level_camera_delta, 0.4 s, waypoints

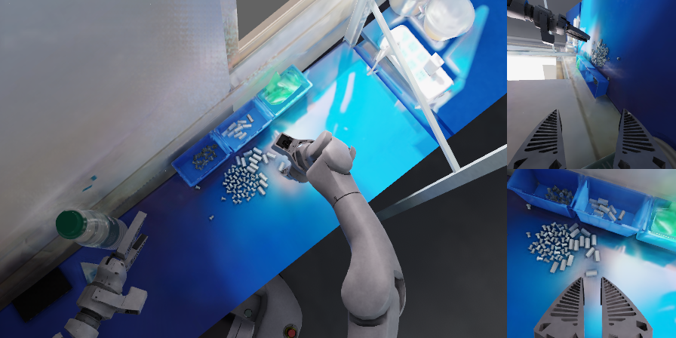R 96 1343 307, -21 97 13, 50 -1 87, 34. L -282 1243 125, 35 37 86, -16 93 -33, 119. Camera 1393, 0 98 22, 100 0 0

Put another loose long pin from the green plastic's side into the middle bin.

R486521507499501500501
